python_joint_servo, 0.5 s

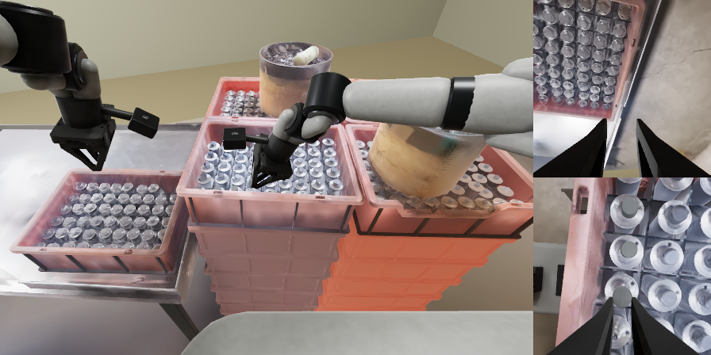R joints -68 24 -73 -97 33 42 -40, 463 85 1013, -3 45 -89, 100 7 0, 14. L joints -105 64 -104 -95 13 28 -70, 423 371 1110, -5 21 -98, -98 -18 1, 23. Torso joints 709. Base. Camera 65 62 1432, 70 0 -71, 0 -100 0
right.servo_j([-1.186, 0.426, -1.277, -1.698, 0.584, 0.736, -0.706])
right.gripper.move(0.014)
left.servo_j([-1.827, 1.110, -1.821, -1.651, 0.228, 0.496, -1.214])
left.gripper.move(0.023)
torso.move(0.709)
base.move(0.000, 0.000, 0.000)

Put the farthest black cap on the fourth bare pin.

right.servo_j([-1.173, 0.419, -1.282, -1.688, 0.574, 0.733, -0.704])
right.gripper.move(0.008)
